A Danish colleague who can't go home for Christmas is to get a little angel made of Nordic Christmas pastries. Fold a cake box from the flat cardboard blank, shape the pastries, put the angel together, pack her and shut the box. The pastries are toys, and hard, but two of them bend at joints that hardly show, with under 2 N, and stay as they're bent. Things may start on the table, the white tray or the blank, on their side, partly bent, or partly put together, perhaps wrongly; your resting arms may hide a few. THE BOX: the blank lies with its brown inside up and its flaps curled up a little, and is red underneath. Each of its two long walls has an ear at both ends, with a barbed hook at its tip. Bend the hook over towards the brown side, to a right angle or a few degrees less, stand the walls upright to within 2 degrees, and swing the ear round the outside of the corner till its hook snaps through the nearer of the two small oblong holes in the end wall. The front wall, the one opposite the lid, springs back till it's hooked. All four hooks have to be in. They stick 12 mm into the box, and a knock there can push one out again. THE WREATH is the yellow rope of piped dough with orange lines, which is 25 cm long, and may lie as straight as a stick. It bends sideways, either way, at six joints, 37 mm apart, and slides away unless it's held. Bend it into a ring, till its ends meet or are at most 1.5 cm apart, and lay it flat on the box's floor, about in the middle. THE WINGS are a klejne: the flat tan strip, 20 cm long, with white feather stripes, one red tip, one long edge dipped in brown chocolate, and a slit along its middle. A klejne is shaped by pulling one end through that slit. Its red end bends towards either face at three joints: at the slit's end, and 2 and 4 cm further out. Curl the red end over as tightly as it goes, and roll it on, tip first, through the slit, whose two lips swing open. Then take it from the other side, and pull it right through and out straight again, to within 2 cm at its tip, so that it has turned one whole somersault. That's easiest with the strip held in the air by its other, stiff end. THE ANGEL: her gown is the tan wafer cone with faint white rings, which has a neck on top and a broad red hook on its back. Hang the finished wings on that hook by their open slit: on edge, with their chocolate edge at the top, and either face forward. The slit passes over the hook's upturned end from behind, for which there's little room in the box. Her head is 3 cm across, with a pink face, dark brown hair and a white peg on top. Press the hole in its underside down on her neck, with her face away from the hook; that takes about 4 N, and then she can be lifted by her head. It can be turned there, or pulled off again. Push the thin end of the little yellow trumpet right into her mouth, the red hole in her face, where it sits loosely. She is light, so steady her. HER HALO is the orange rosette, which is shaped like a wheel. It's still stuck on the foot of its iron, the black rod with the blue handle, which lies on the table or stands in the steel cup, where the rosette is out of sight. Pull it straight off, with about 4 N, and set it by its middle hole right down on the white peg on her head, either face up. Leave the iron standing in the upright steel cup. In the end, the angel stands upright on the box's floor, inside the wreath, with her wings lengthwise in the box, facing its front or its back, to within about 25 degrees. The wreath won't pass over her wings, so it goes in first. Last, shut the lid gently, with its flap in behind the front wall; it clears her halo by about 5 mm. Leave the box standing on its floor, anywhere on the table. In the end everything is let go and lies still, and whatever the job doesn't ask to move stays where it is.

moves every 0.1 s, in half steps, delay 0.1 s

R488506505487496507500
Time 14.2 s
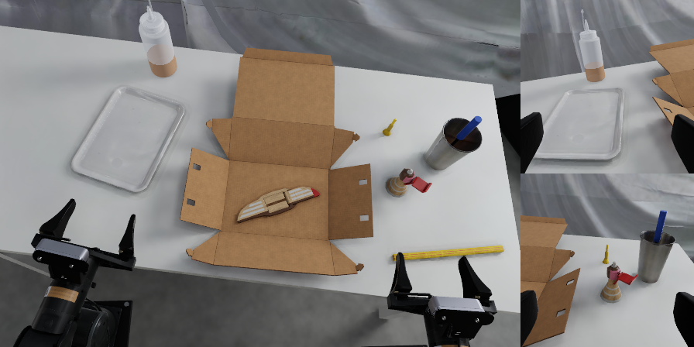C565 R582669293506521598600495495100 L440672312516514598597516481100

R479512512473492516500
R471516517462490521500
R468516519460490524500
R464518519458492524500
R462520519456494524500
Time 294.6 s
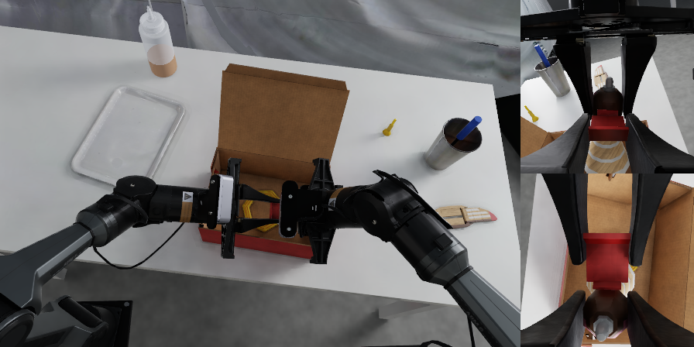C565 R523668311464590524503475597029 L517663310597524504496532405027

R497520508 L498506504
R495522508 L498506502
R495526510 L498504502
R493528511 L500504500
R495526508
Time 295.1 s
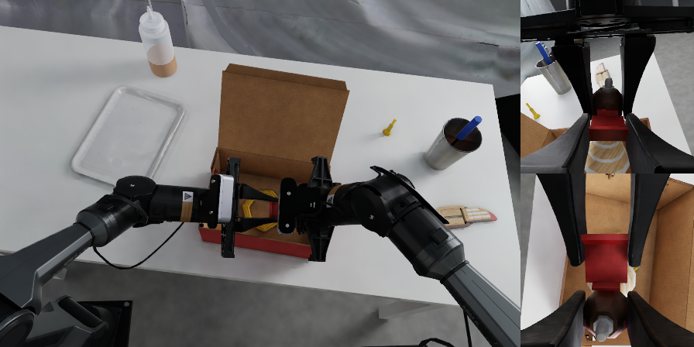C565 R522669312464590523504476597029 L516664311597525505497532405027

R496524504
R496522502 L500498496
R496522502 L500498496
R496522502 L500498496
R496522502 L502498496
R496520502 L502498496
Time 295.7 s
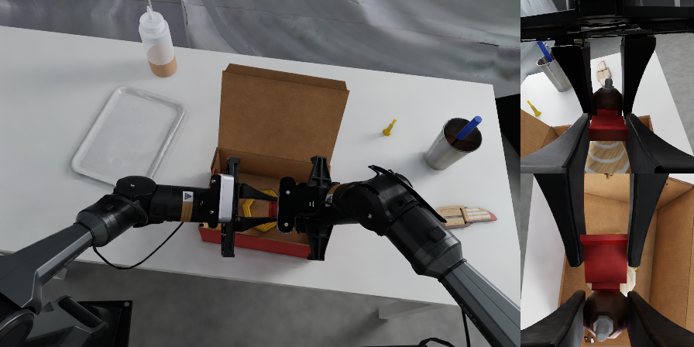C565 R522669312464590523504476597029 L516665311596526506497532405027

R498518502 L500496496
R498512502 L502494496
R498510502 L502492496
R500510502 L502492496
R500508502 L502492496
R500508502 L502492496
R498510502 L502492496
R500510502 L502492496
R500508502 L502492496
R500508502 L502492496
R500510502 L502492496
R498508502 L502492496
R502502498 L502492496
R504496496 L502494496
R503490494 L502494496
R505484492 L502494496
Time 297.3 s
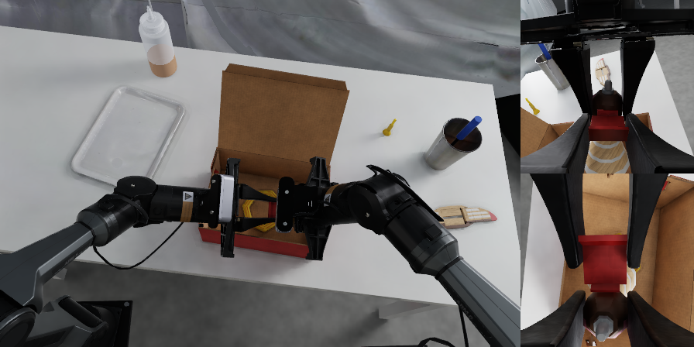C565 R522670312464591522504478597029 L516666311596527505496532405027

R505484492 L502494496
R506486495 L500496498
R504488498 L500498502
R504490498
R502490500
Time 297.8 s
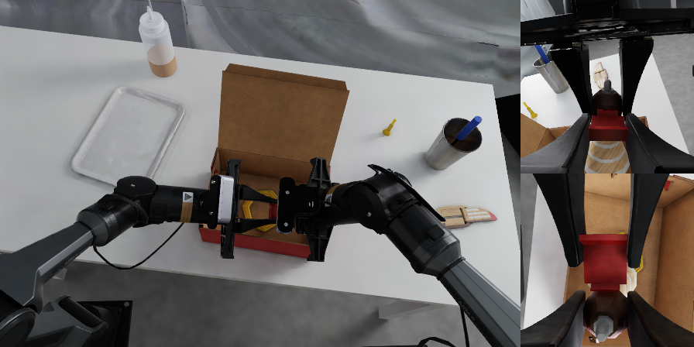C565 R522670311464591521504479598029 L516665310597525504495532405027

R502490500
R502490500
R504490500
R502490500
R502492500
R502492500
R502492500
R502492500
R504486498
R504482496
R503484494
R504488496 L498506502
R502492496 L498508502
R502492496 L498508502
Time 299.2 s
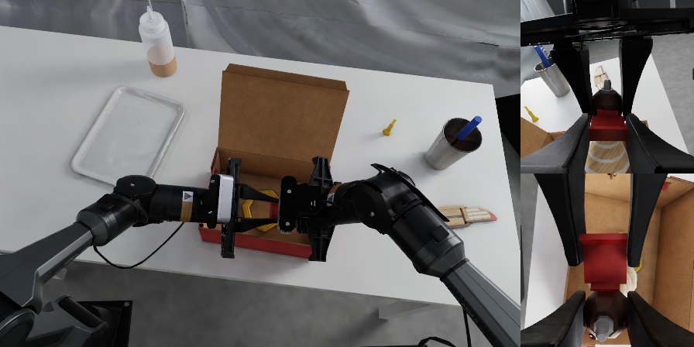C565 R523668311464591521504479598029 L517663310597524503495532405027

R502492496 L498508502
R502492496 L498508502
R502492496 L498506502
R502492498 L498506502
R502494498 L498506504
R500496498 L498508504
R500496500 L498508504
R500496498 L498508504
R500496498 L498508504
R500496498 L498508504
R500496500 L498508504
R500496500 L498508504
R500496500 L498508504
R500496500 L498508504
R500496500 L498508504
R500498500 L498508504
R498500500 L498508504
R498502502 L498508504
R498504502 L498508504
R498504502 L498508504500498502526
R498504502 L498506504500498502526
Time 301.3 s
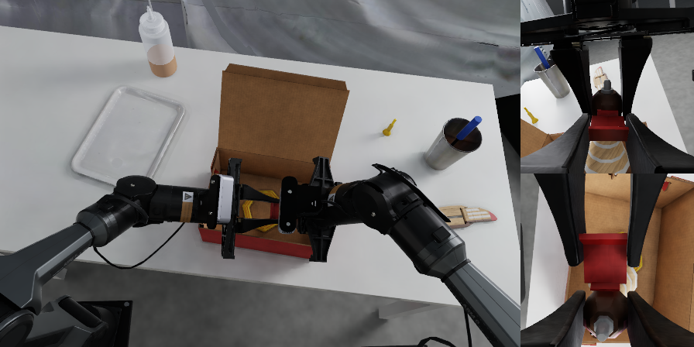C565 R523668311464591521504479598029 L517663310597524503495532405030

R498504502 L498506504500498502518
R496504502 L498506504
R496502502 L498508504
R496502502 L498506504
R496502502 L498506502
R496502502 L498506502
R496502502 L498506502
R496502502 L498506502
L498506502
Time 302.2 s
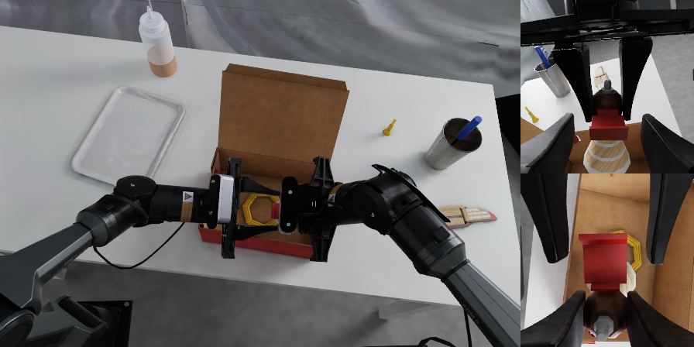C565 R523668311465591522504478597029 L517663310597524504496532405051

L472500500
L446494501
L440494499502492502500
L445498495502488502500
R529502507502502498490 L466504497504480504500
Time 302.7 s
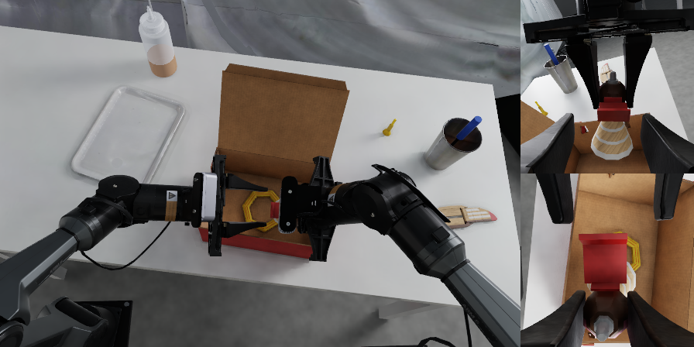C565 R523668311465591522504478597029 L510661311597523508499534406051

R558504517503502494490 L480510504506474503500
R574502524505502490490 L489514511506470503500
R584498519507500489490 L491514513507468505500
R589498512507500487490 L491514513505468508500
R591502506505500486490 L491514515505468508500
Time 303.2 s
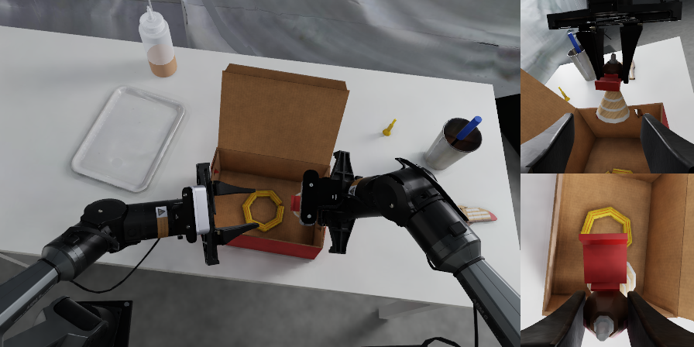C565 R534670315468592525506476597029 L507662311594524525514539409051

R590508498501498484490 L489516515501468510500
R592514494499498484490 L489518515497468512500
R589518488497496484490 L489518513495468512500
R583532481490492483490 L487518513491470515500
R576542475484488481490 L487518513488470519500
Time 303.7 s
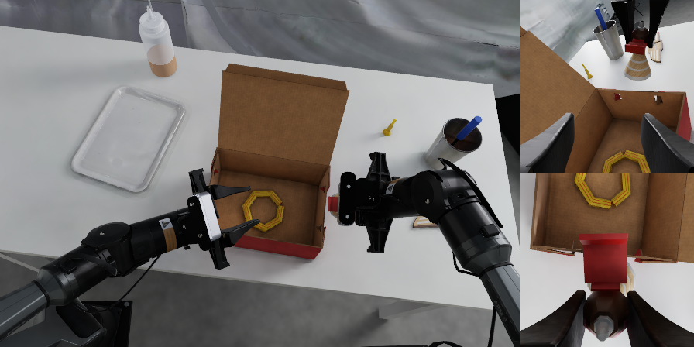C565 R551673316476594524505476597029 L505664313584530544530541414051

R564544472484486483490 L489514511485474517500
R549558468476480484490 L489510511481474518500
R535572463469476485490 L489510511478472520500
R519578460465470487490 L489510511472472523500
R508574459465468489490 L489512509468474523500
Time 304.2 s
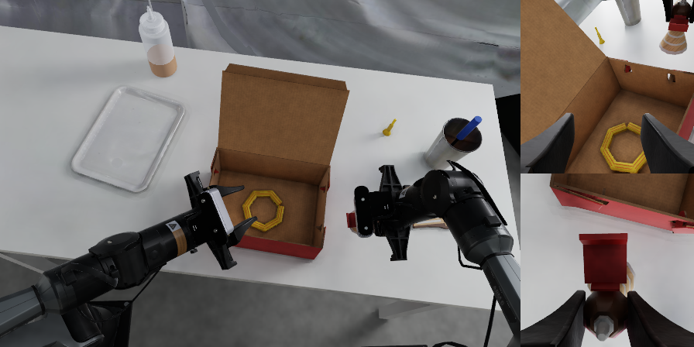C565 R561685312484598508491490599029 L503666315568548556544534417051

R505550467473476492490 L492514503476484518500
R500542472477480494490 L494516501475486514500
R496538474479480494490 L494514503477488514500
R494540474479480494490 L496512504479490514500
R498530476483484493490 L496510502485492511500
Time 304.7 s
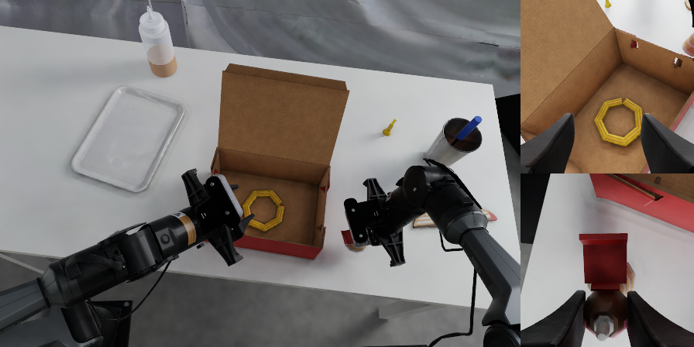C565 R561694308486599494479503598029 L501668315557563553550525417051

R502524480490490495490 L496510504485492509500
R505520486492492497490 L497508506483492510500
R503522490494494497490 L497508506483492510500
R503522492496494496490 L495508507483492510500
R503518492 L495508507487492509500
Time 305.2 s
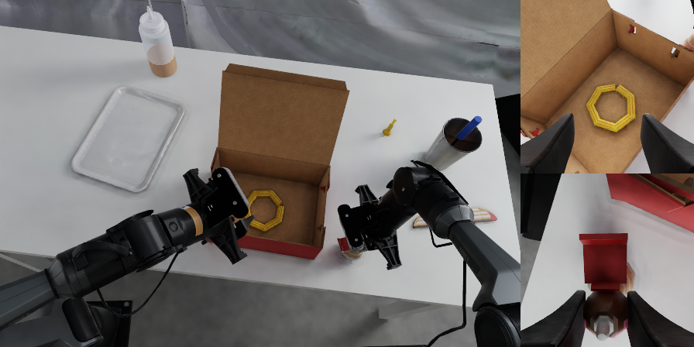C565 R560699307487598488475508596029 L501669315551572547552518417051

R503512492 L493510509477490512500
R503506494 L493510509469488513500
R503504494 L491512507463486513500
R503504492 L490512503461488513500
R503502492 L492510503473492510500
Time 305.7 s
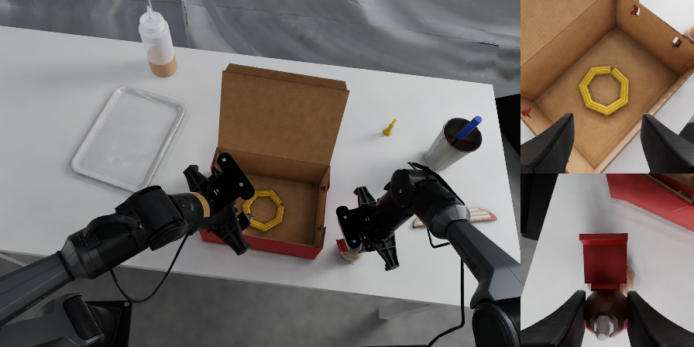C565 R560701307488599488475509596029 L500671315542584534559504419051

R503502492 L494508505487496507500
R505502492 L497506506
R505502492 L497504508
R503502492 L497502508
R503502492 L497502508
R505502492 L497502508
R505502492 L497502508
R503502492 L497502508
R503502492 L499502508
R505502492 L499504508
R505502492 L499504506
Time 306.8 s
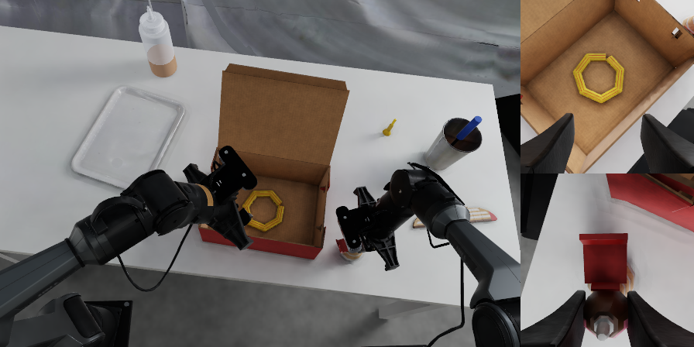C565 R560701307488599488475508596029 L499671315540587530560500420051

R503502492 L497502506
R503502492 L497502506
R503506494498496498490 L497502506
R504510496500498498490 L497502506
R504514496 L497502506
R502516496502496498490 L499502506
R502512496 L498502504
R503506494
R503504492
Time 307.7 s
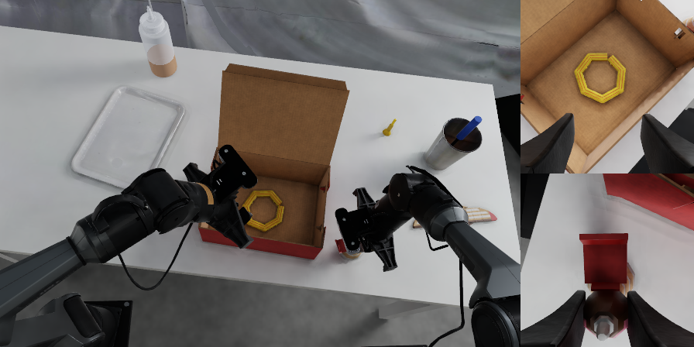C565 R560703307488599490475506597028 L499671315539587530561500420051

R503504492
R503504492
R503504492
R503502492
R503502492
R503502494
R503502494
R501504492
R501502492
R503502494
R503502494498498498530
R503502492498498498530
R503502492498498498525
R503502494498498498506
